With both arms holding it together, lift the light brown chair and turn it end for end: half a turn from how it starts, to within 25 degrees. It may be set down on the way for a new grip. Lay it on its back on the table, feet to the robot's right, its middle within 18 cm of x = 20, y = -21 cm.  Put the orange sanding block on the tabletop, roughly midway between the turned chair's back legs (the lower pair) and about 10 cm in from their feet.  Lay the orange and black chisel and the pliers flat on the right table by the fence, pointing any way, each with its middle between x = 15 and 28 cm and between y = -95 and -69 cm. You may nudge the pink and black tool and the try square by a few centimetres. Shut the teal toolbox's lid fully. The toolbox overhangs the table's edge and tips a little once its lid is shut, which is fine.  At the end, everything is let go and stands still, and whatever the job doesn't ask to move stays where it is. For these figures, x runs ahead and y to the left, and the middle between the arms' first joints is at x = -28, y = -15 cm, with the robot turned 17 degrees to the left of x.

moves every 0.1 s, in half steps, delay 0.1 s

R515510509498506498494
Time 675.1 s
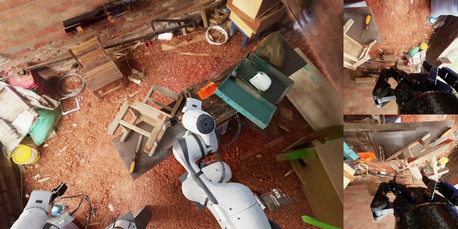C572 R511743328473589538415496448088e578696194 L370741239473587540416499446088e460697117

R527522519498510496494
R550546531495520488484
R560558537495528486489
R577574544497540480475
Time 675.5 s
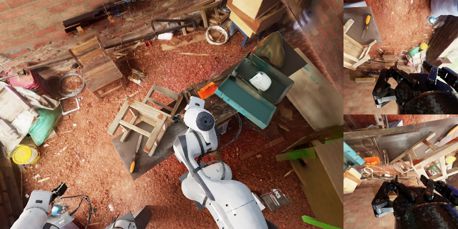C572 R520751333484591537408500461070e570692196 L370741239473587540416499446088e460697117

R585584547499546478483
R591594547501548474468
R589594545503548476477
R588596533505548476470
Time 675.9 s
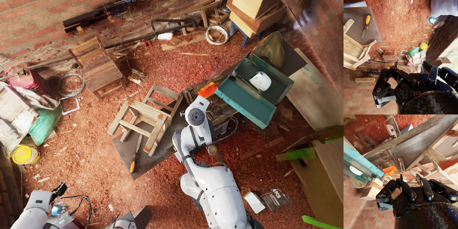C572 R542773343517591537402518500037e549681208 L370741239473587540416499446088e460697117

R588598525503546476479
R591596517503546480470
R595592515503546486480
R607580506508538494481
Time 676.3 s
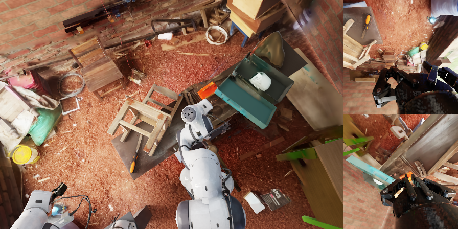C572 R562793346539588528410529534008e534673229 L370741239473587540416499446088e460697117

R612568502512534499487
R624552493516528505500
R624546489517522509500
R626540489519518515500e570492602
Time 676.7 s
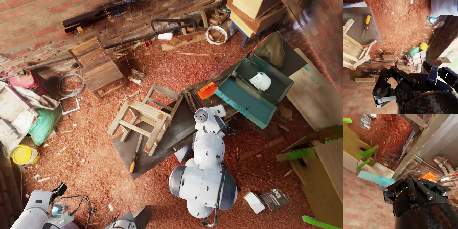C572 R585803344541586529418522553000e534671247 L370741239473587540416499446088e460697117

R628540491519520517500e629494591
R636544492521520519500e678502568
R650552492521520521500e703516551
R640560492519516519500e695528539
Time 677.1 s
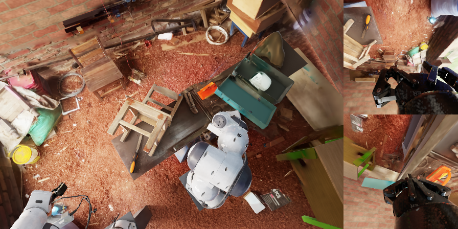C572 R605809344536587534423507563000e556672260 L370741239473587540416499446088e460697117

R630568493515512515500e680538532
R590558499509508512500e633536521
R549538509506502506500e581526509
R503510514
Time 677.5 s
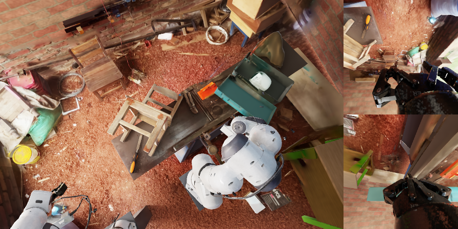C572 R620819344531587538425498566000e575676264 L370741239473587540416499446088e460697117

R492494508
hold
R502502494
hold
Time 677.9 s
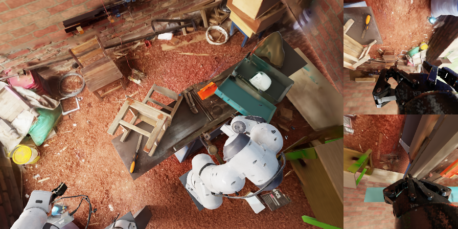C572 R620818344532587538425499566000e576676264 L370741239473587540416499446088e460697117

hold
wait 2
R509502510
R517502519
R524500527
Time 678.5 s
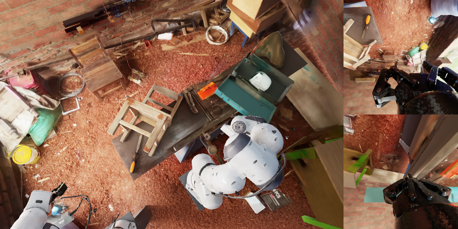C572 R621818346532587538425499566000e577677265 L370741239473587540416499446088e460697117

R523498525
R519480521
R517464519
R521446521
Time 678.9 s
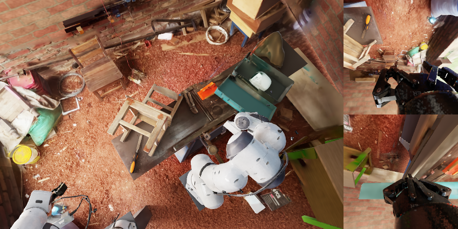C572 R626813351532587538425498566000e577677265 L370741239473587540416499446088e460697117

R524442527
R519460521
R524458529
R523464525
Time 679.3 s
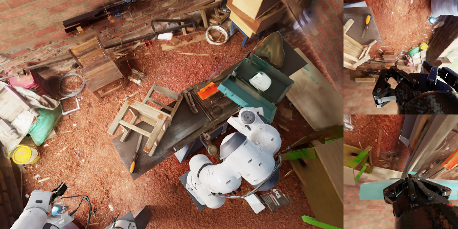C572 R629806355532587538425499566000e571675264 L370741239473587540416499446088e460697117

R532444534504500496500
R524456527
R534444536504500496500
R543430548506500496500
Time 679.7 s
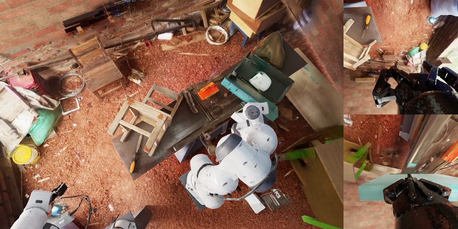C572 R634798360533586539425499566000e569674263 L370741239473587540416499446088e460697117

R556420561508500494500
R556434565506500494500
R562454571506500494500
R568466576506500496500
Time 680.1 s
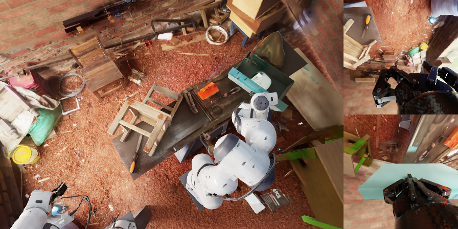C572 R645784373537582543425499566000e571675265 L370741239473587540416499446088e460697117

R571484580506502496500
R571492582
R569508582504500498500e559546555
R569514580e553552559
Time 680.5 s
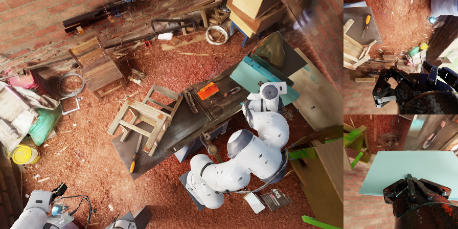C572 R659783389539580545425499567000e584683272 L370741239473587540416499446088e460697117

R563528579502500496500
R566536572502500496500
R566548570
R564552567504500498500
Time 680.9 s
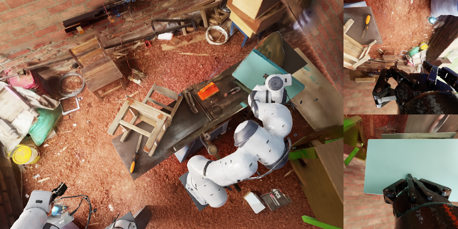C572 R673792406540579547425498566000e596698285 L370741239473587540416499446088e460697117

R556560563
R551566559502500496500
R545564548
R538556540
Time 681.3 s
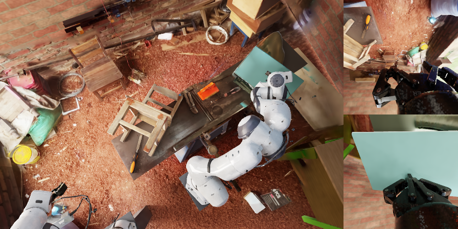C572 R682804416541577548425498566000e603712293 L370741239473587540416499446088e460697117

R525536525
R517520517
R506506508
hold
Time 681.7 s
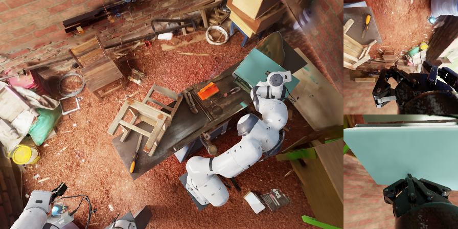C572 R686810420541577548425499566000e606721297 L370741239473587540416499446088e460697117

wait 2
R500504500
R500510500
R500512500
R500512500
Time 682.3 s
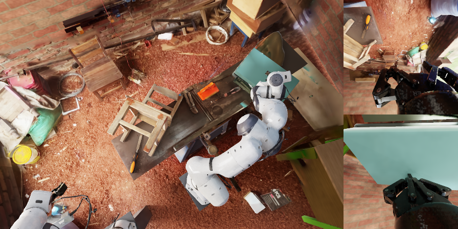C572 R686811419541578548425499566000e606722297 L370741239473587540416499446088e460697117

R502512500
R500512500
R500500500
hold
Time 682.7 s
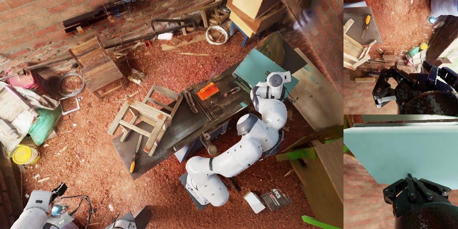C572 R686811420541577548425499566000e606722297 L370741239473587540416499446088e460697117

hold
hold
hold
R490488493
R477476487
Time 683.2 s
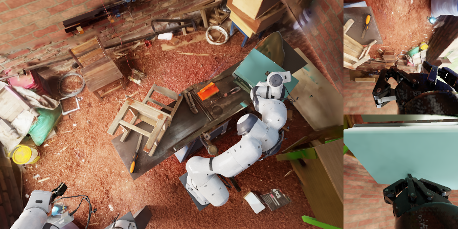C572 R685811419541578548425499566000e604719297 L370741239473587540416499446088e460697117

R448462473
R428460460
R397462448502500500514
R383462444502500498510
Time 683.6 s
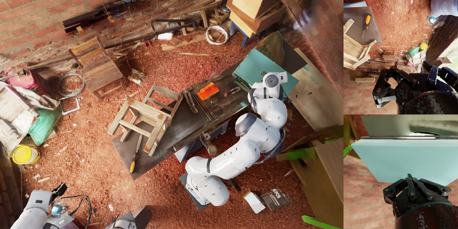C572 R671803413541577548425499566003e596705293 L370741239473587540416499446088e460697117

R372466441502500498519
R373466443502502500511
R375470443502500500522
R374472441502500500513e392438474
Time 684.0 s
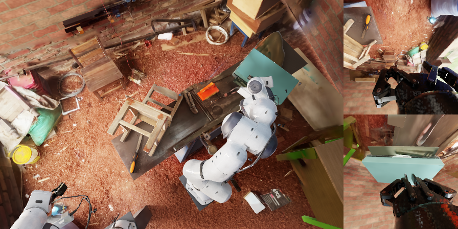C572 R640796400541577549424499565027e574686288 L370741239473587540416499446088e460697117

R374474441502500500524e402446463
R367472443502500500516e421446440
R366470439500502498524
R380472441500502498518
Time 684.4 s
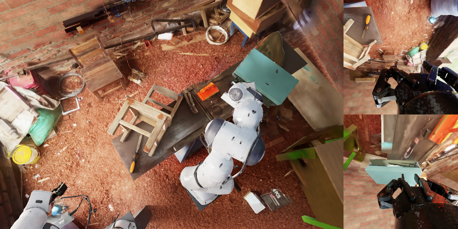C572 R616791390542576550424499565049e561677277 L370741239473587540416499446088e460697117

R375480443500500500512
R373478443
R375476443
R375478443
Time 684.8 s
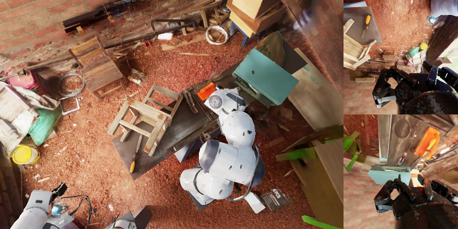C572 R588786379541576550424499565062e555671258 L370741239473587540416499446088e460697117

R375480445
R373478445
R373476445
R375476443
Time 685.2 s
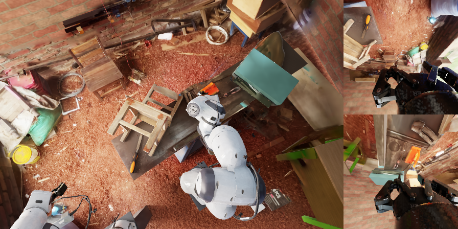C572 R561782367541576550424499565062e553670240 L370741239473587540416499446088e460697117

R375476445498498500500
R375474445498496502500
R379468443494490502500
R381462443492484500500
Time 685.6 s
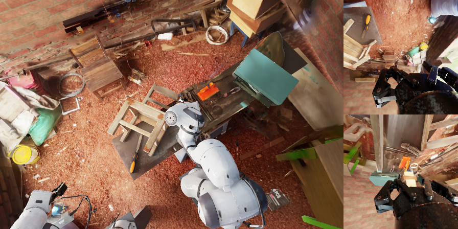C572 R531775354538577551420500560062e555672228 L370741239473587540416499446088e460697117

R379462443492484498500
R377466443492484498500
R376474441492486498500
R378476441494486498500
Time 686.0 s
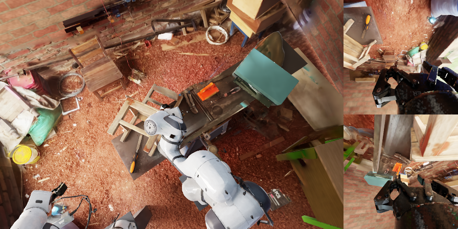C572 R507769343533579551414503550062e558673225 L370741239473587540416499446088e460697117

R378486437494486498500
R376490435494486500500
R382498431494488498500
R384504426496488498500
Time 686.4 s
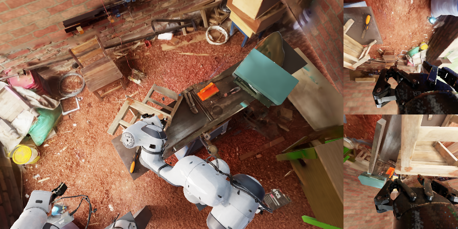C572 R481767328528581551408506540062e555671230 L370741239473587540416499446088e460697117

R387518420496488498500
R393526418496488498500
R405542413496490498500
R411552411498492500500
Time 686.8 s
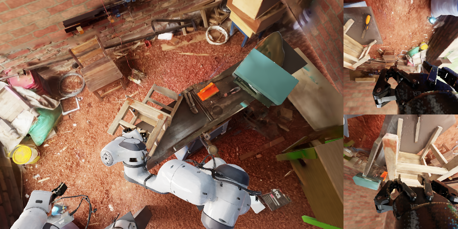C572 R459773310524582551405509530062e545670237 L370741239473587540416499446088e460697117

R425566406498492500500
R433574408500492498500
R445584409500494498500
R449590411498496500500
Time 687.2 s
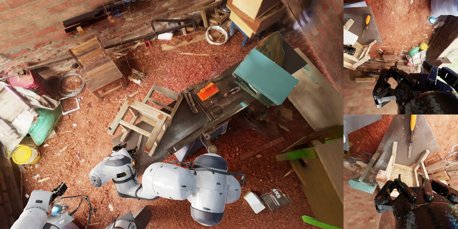C572 R445789289522583552404511524062e532671245 L370741239473587540416499446088e460697117

R457594414498496500500
R461598416
R469602420500496502500
R476602423
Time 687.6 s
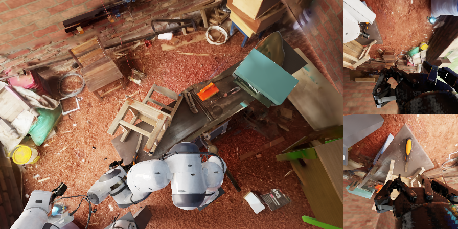C572 R438811270521583551403512521062e514678255 L370741239473587540416499446088e460697117

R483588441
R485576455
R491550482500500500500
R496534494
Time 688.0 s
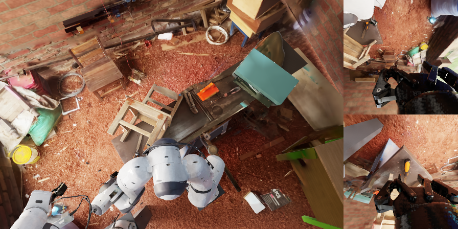C572 R436827259521583551403512521062e501686260 L370741239473587540416499446088e460697117

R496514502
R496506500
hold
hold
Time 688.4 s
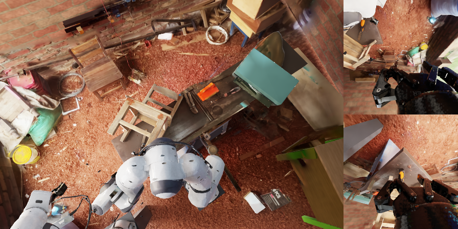C572 R436829260521583551403512521062e498687260 L370741239473587540416499446088e460697117

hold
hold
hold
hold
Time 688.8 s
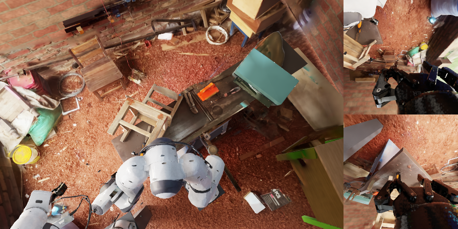C572 R436829260521583551403511521062e499687260 L370741239473587540416499446088e460697117

hold
R511504513
R522510527
R539518544
R545522552
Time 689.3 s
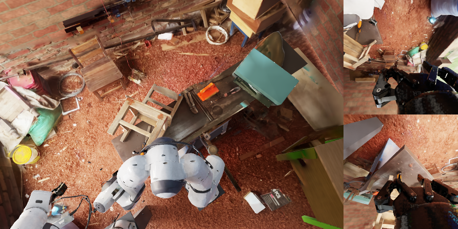C572 R440831265521583551403512521062e500686261 L370741239473587540416499446088e460697117

R547522555
R545522554
R541526550
R537534546
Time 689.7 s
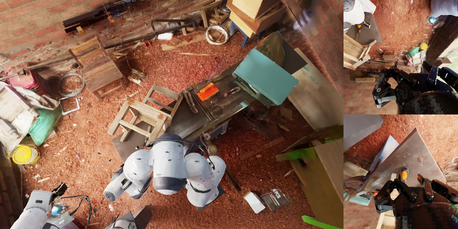C572 R450836277521583551403511521062e503686265 L370741239473587540416499446088e460697117

R526542539500500500494
R518548533500500500494
R507540524500500500460
R503526516500500502460
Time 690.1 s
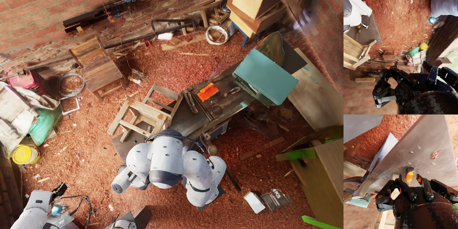C572 R454844284521583551403512521052e501688269 L370741239473587540416499446088e460697117

R498510506500500500460
R500504500500500500460
R500502500500500500466e497498490
R500502500500500500467e497498490
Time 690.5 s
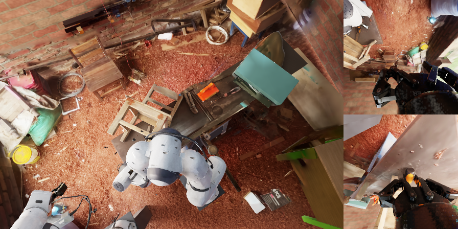C572 R454846285520583552403511521033e500689270 L370741239473587540416499446088e460697117

R500502498498500500467
hold
hold
hold
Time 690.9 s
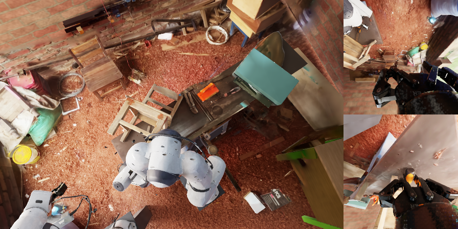C572 R454845285520583551403511521033e500689269 L370741239473587540416499446088e460697117

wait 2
R502492496
R500484492
R500476492
R498470498
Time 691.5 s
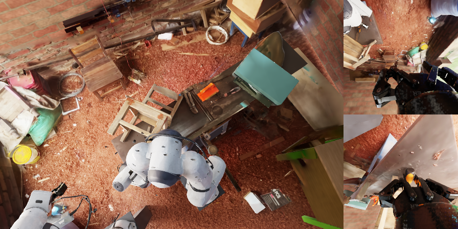C572 R454844283520584550403511520033e501688268 L370741239473587540416499446088e460697117

R498464496
R496458494
R495440488
R495428486
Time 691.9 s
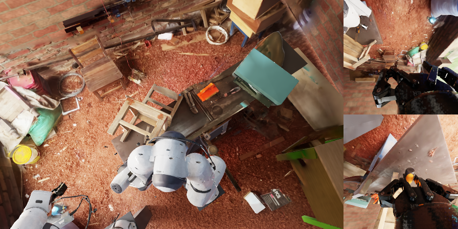C572 R453836281520584550403511520033e506683264 L370741239473587540416499446088e460697117

R497438490
R500458494
R502474498502502498490
R498470498
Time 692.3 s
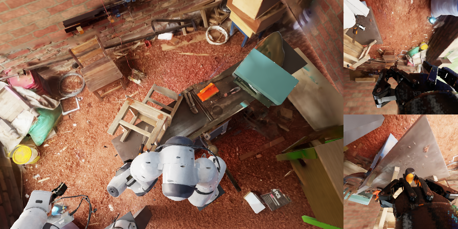C572 R452826279521584550403511521033e513678259 L370741239473587540416499446088e460697117

R498476498
R500488500
R502498504
R498496504
